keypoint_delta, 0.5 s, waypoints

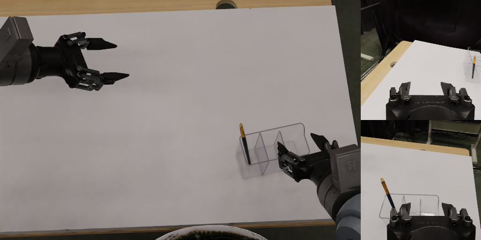R 215 1040 382, -19 70 69, 97 1 26, 63. L -112 960 507, 76 58 31, 38 0 -93, 63. Camera 1161, 0 93 38, 100 0 0

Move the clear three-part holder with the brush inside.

R503499506503508495514507492 L500500500502500495499500504
